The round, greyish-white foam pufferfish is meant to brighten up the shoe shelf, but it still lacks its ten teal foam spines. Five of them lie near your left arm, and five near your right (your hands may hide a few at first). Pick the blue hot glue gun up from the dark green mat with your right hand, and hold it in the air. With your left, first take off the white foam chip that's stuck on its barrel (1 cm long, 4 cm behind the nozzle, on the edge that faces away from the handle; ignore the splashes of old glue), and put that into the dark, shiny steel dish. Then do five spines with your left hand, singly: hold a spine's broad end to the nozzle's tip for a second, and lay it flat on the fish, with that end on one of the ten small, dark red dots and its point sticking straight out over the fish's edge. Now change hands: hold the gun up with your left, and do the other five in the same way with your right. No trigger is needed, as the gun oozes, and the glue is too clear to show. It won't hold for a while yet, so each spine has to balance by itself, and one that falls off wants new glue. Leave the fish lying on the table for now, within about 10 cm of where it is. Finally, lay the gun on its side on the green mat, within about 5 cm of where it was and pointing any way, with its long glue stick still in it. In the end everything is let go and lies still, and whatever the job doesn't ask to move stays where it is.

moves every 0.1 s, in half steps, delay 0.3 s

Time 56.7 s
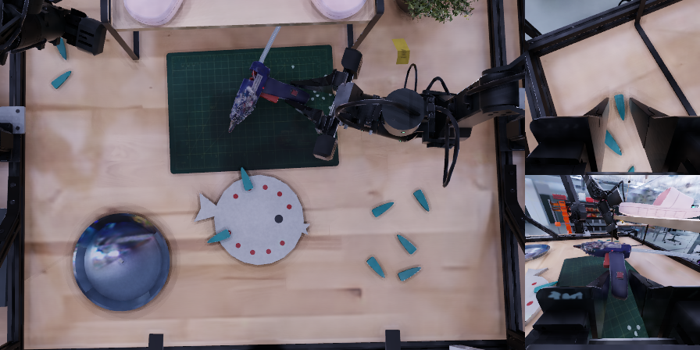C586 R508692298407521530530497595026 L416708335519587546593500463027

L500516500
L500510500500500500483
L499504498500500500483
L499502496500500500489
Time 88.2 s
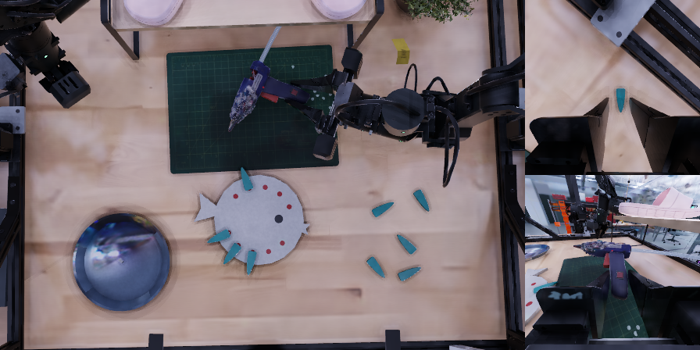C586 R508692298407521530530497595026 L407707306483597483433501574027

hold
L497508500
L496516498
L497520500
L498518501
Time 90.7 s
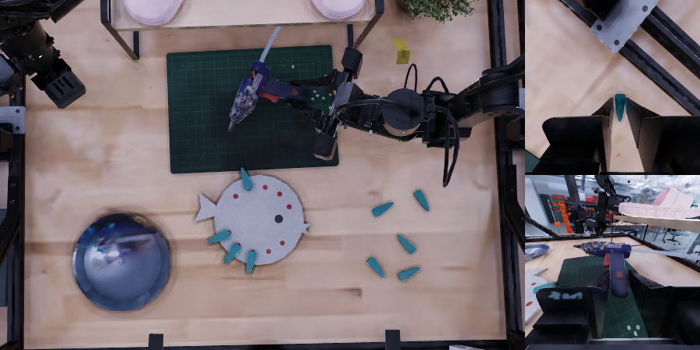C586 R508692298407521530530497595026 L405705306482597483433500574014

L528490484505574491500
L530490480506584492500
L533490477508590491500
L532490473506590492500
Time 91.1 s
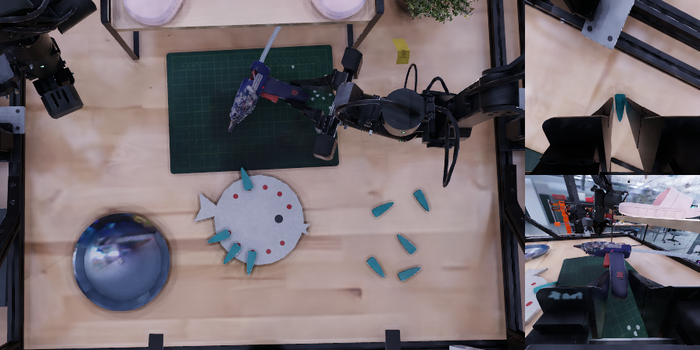C586 R508692298407521530530497595026 L409704304482598491459501591014

L531490474506586492500
L526490475506580495500
L522492476506568495500
L516494482506552498500
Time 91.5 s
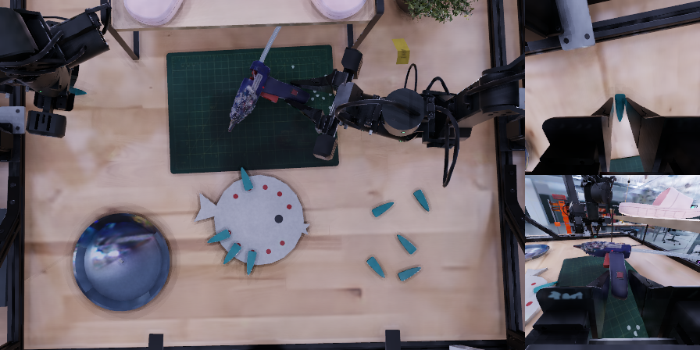C586 R508692298407521530530497595026 L415702299487599504520498598014

L508496488504532499500
L505498496502512499500
hold
hold
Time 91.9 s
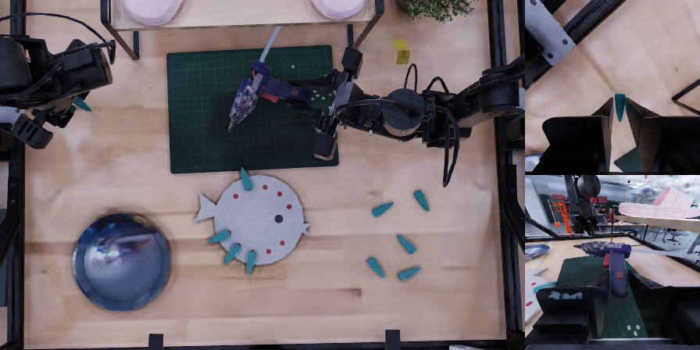C586 R508692298407521530530497595026 L419700295494599512559494580014

hold
hold
hold
L503498500500504500500
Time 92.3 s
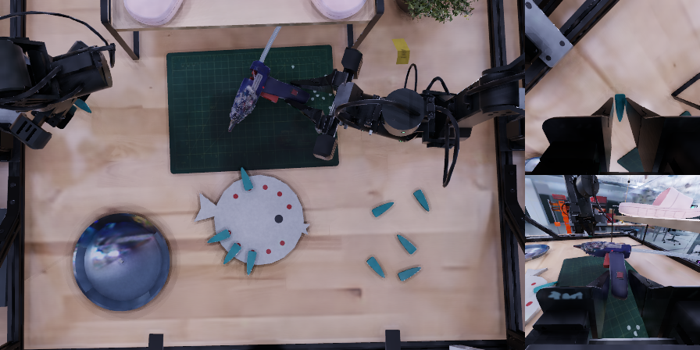C586 R508692298407521530530497595026 L419700295495599512561494579014

L517492501503512500500
L535486504503526500500
L554480505504538502500
L568476503506548500500
L582472499508556501500
L593472495510562502500
L600472489511566504500
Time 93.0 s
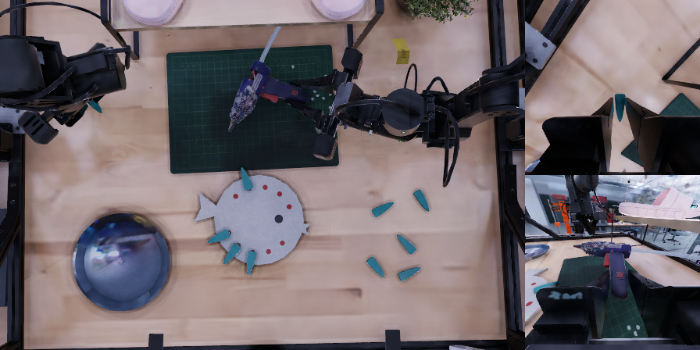C586 R508692298407521530530497595026 L427697295497599515576493565014

L605474482511570504500
L609478474511570504500
L607484465512570505500
L604488462514568504500
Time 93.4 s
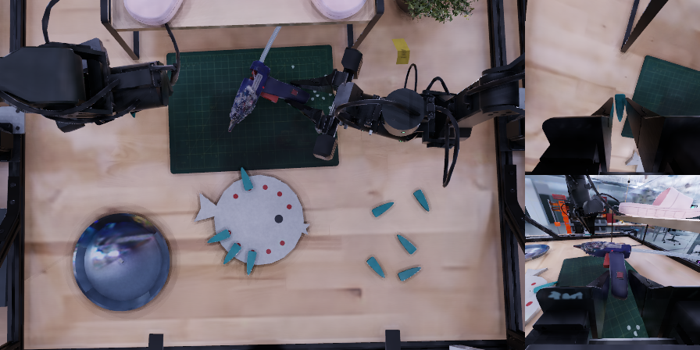C586 R508692298407521530530497595026 L443693294503598520594491532014

L596492459514564504500
L585494458514558504500
L572498458514550504500
L559500464510540502500
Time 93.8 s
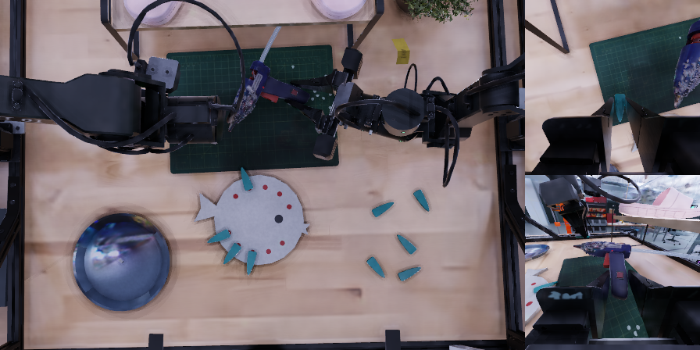C586 R508692298407521530530497595026 L467690287512596524597494477014

L542502472507530502500
L526500484506518500500
L510500494503508500500
hold
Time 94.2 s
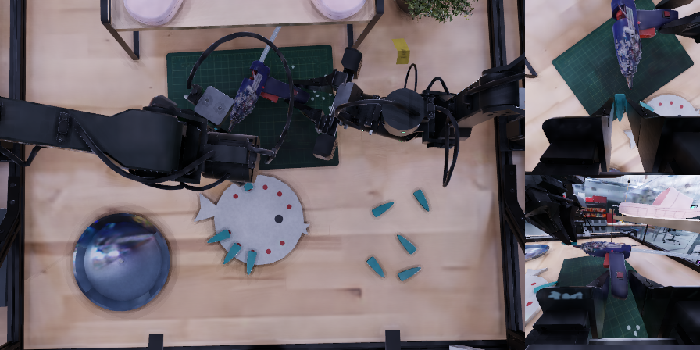C586 R508692298407521530530497595026 L480690279518595526584499446014

hold
hold
hold
hold
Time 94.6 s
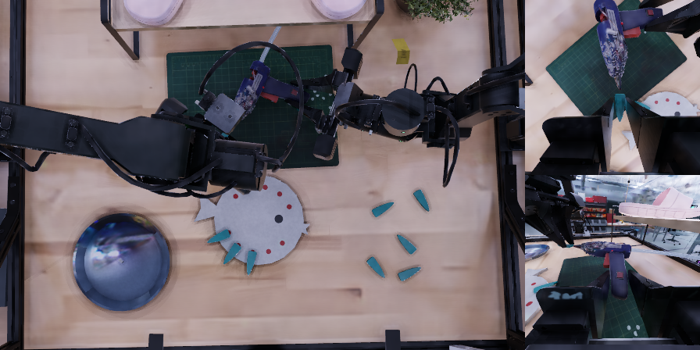C586 R508692298407521530530497595026 L483690278519594527581500442014

L503498503
L505498506
L505498506
L504500507
L504500507
L502500506
hold
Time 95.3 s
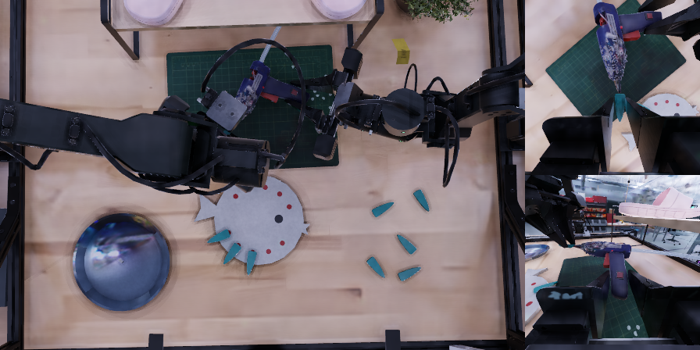C586 R508692298407521530530497595026 L483690278520594526581499442014

hold
hold
hold
hold
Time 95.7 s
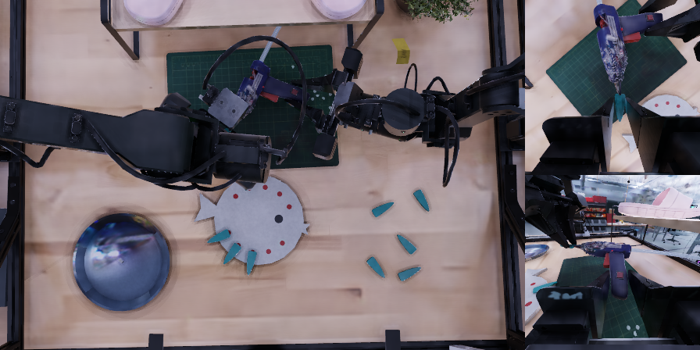C586 R508692298407521530531497595026 L484690279519595526581500442015

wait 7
L499500496
L496500493
L496500493
L495502494
L494502492
L493502495
hold
hold
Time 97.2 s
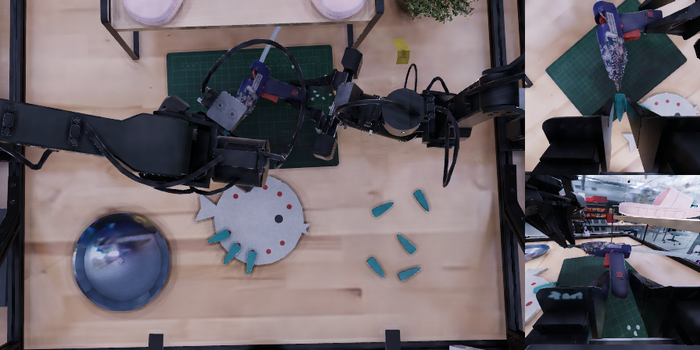C586 R508692298407521530530497595026 L483690278519595526581500441015

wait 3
L502500499
L503502497500506503500
L502504493500516506500
L502508490501524507500
L503512487499530508500
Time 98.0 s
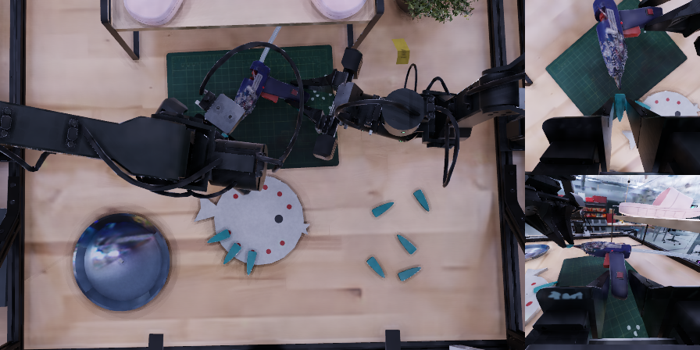C586 R508692298407521530530497595026 L483690277519595526581500441015

L504514483499534511500
L502518480500540513500
L505516478499546511500
L505518478499550511500
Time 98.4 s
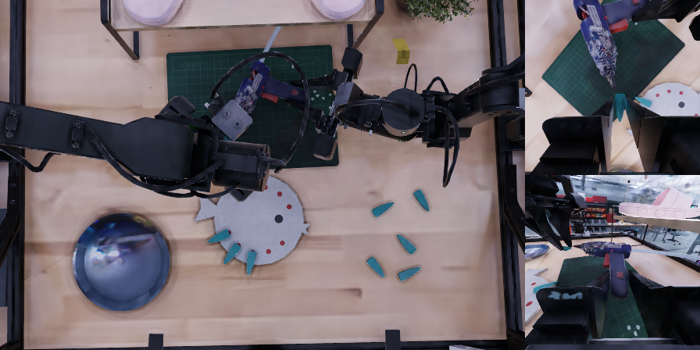C586 R508692298407521530530497595026 L483692276519596523570503429015

L503520476499552511500
L502520475499556511500
L504520473499558511500
L505518472498560510500
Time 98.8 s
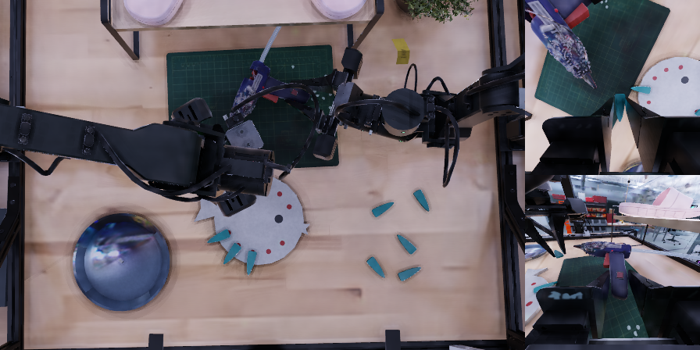C586 R508692298407521530530497595026 L484695271517597516543507410015

L504518473498558507500
L502520475498558507500
L504518473498558507500
L505518475497556505500
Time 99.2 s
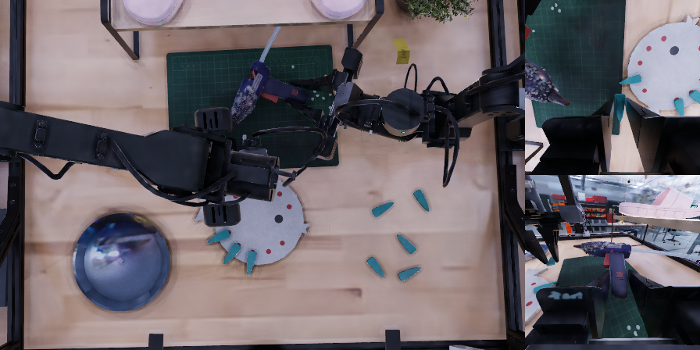C586 R508692298407521530530497595026 L484699266515599507504507400015

L502516475497552503500
L500516479497548503500
L502514480498546501500
L500512482497540500500
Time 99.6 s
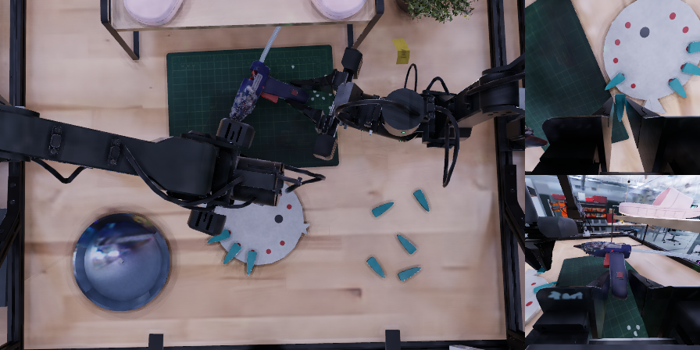C586 R508692298407521530530497595026 L485702261513599499465504406015

L501508483497534500500
L500508487498528501500
L501508492498520501500
L500504494497512500500
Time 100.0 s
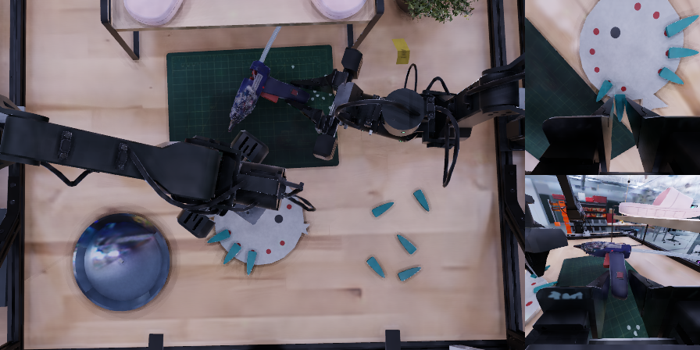C586 R508692298407522530530497595026 L485705258511599493439501421015

L500502497
hold
hold
hold
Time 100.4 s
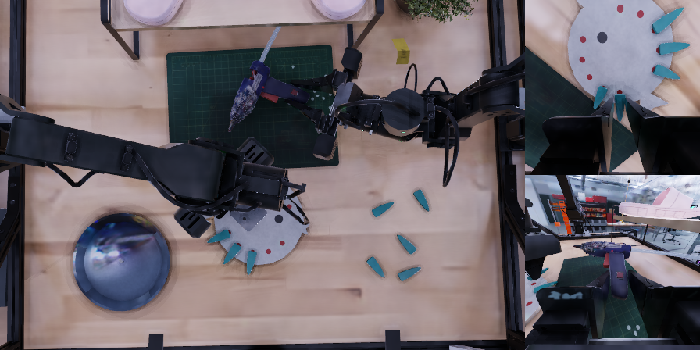C586 R508692298407522530530497595026 L485706256510599490430500428015

hold
L500508500
L498516501
L498520501
L500518500501502502500
L500512500
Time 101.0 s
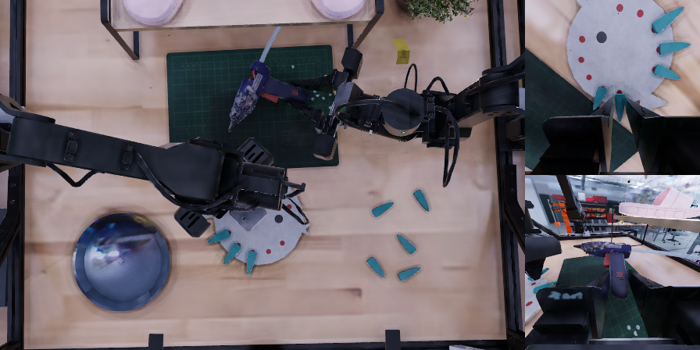C586 R508692298407522530530497595026 L485706256510599490430500429015

L500504500500500500514
L498500501502500499507
hold
hold
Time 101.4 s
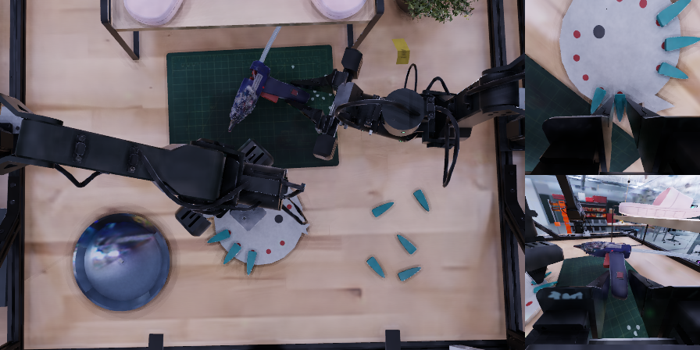C586 R508692298407522530530497595026 L485709256510599490429500429016

hold
hold
hold
L502490499
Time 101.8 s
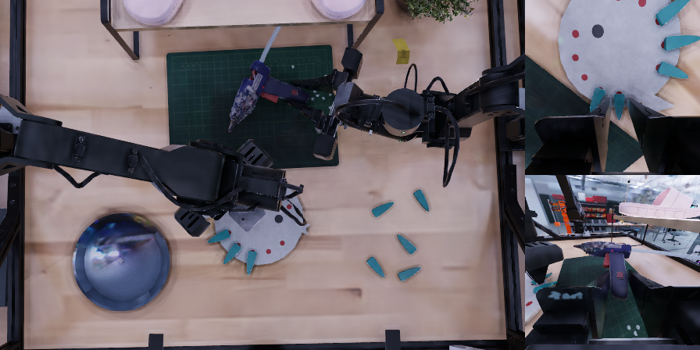C586 R508692298407522530530497595026 L485709256510599490429500429022

L500482500
L501472502500498500539
L498470501500498500539
L498474501500500500526
L500486500500500500507
L500496500
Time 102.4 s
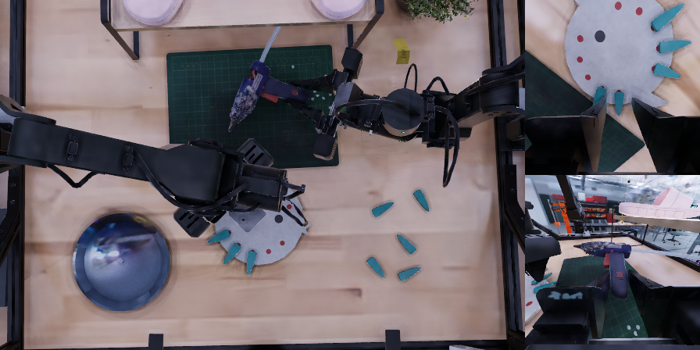C586 R508692298407522530530497595026 L485706256510599490429500429034

hold
hold
hold
hold
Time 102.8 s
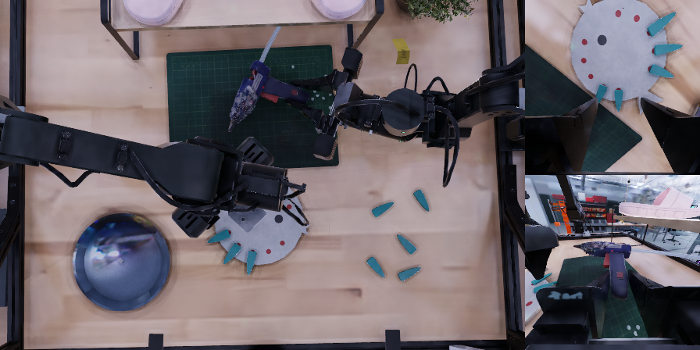C586 R508692298407521530530497595026 L485703256510599490430500429060

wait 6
R497500497500498500490
R489504496502494496490
R478508492504488489490
R473512486504484483490
R470512483506480479490
R467510483505478478490
R469508482505476478490
R476504481503474476490
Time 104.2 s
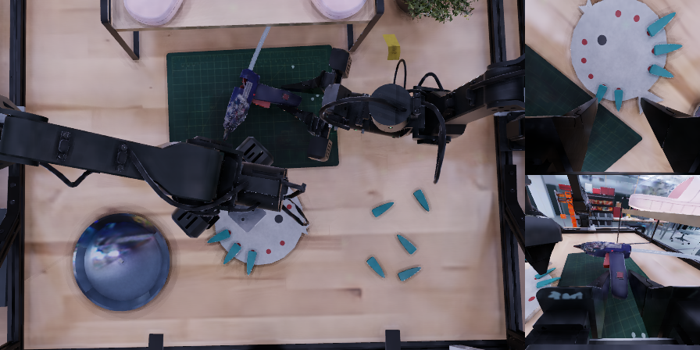C586 R504694296407529523522493597026 L485703256510599490430500429060

R480498480502474477490
R486496483500478482490
R491496484500482484490
R495492488499486490490
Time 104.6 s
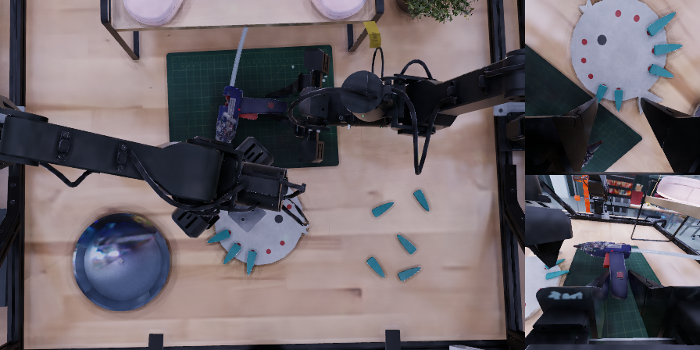C586 R499696292410543508503489599026 L485703256510599490430500429060

R499494493499490493490
R500498497
hold
hold
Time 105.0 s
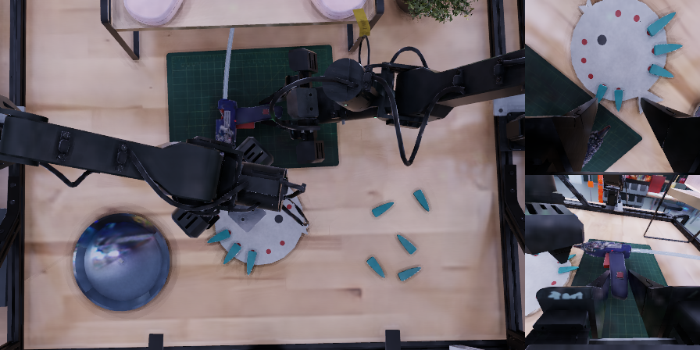C586 R497695289415552497491490599026 L485703256510599490430500429060

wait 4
L499492511499510498500
L495488522499520498500
L493486526500524500500
L494490515500516500500
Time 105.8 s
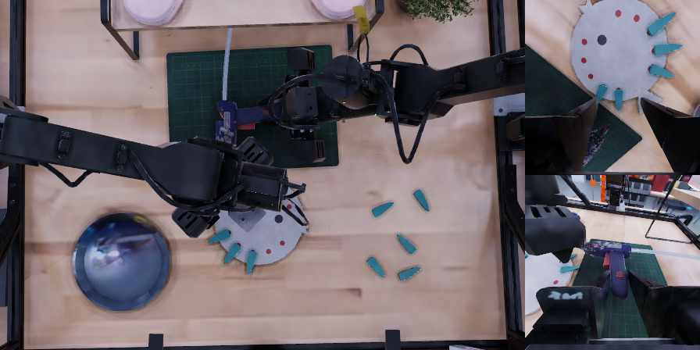C586 R497695289415552496489491599026 L485703256510599490430500429060

L496490514499516498500
L497486521499518498500
L495484525499522498500
L497486521499518496500
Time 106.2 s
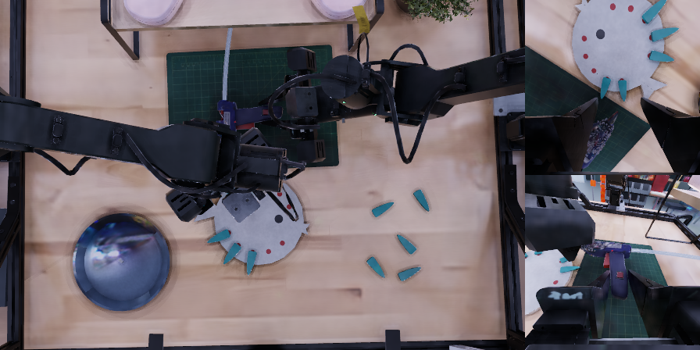C586 R497695289415552496489491599026 L484701261509599488421500439060

L497488518499518496500
L495486522499520498500
L495484525497522497500
L498486520499518496500
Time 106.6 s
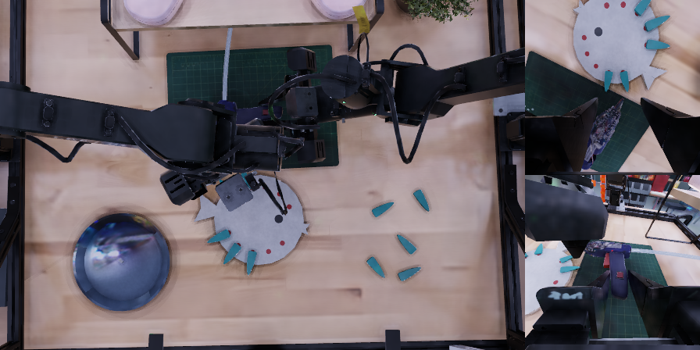C586 R497695289415552496489491599026 L483698265509599486414501448060

L499490517499518496500
L497490518500520497500
L498488523499520496500
L500486518499518496500
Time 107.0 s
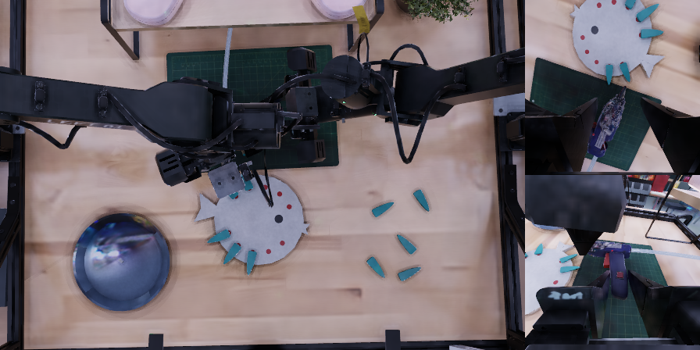C586 R497695289415552496489491599026 L482695269509598484408502462060

L499492511499510498500
L499494511499510498500
L502494512499512496500
L502492514499514496500
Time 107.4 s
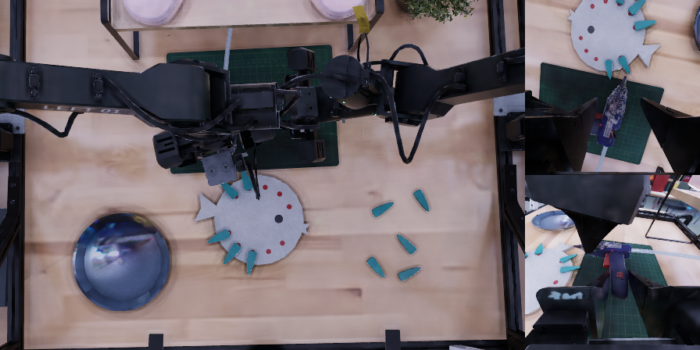C586 R497695289415552496489491599026 L482693273509598482404504473060

L499492511500512497500
L501492510500510497500
L501494510497510497500
L499494508497508497500
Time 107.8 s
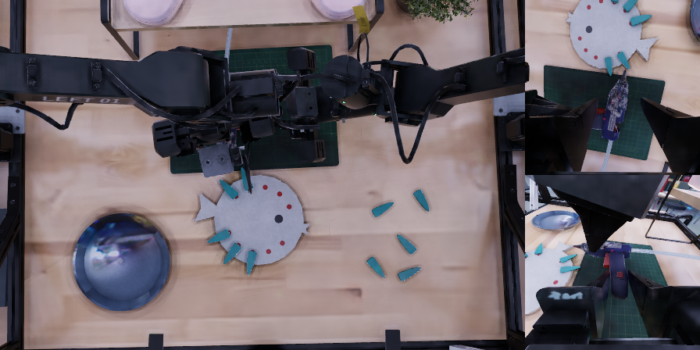C586 R497695289415552496489491599026 L482692276510598480402506480060

L501496507499508498500
L501496504500508497500
L501496507500506497500
L499496508500508497500
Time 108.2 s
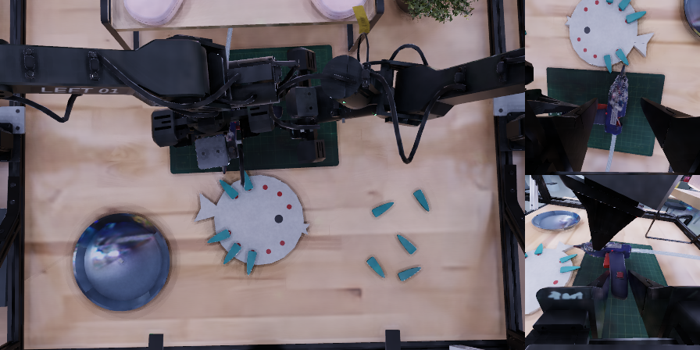C586 R497695289415552496489491599026 L482691278510597478401507486060

L501496507499508498500
L501494507499508498500
L501496507500506497500
L501496507500506497500
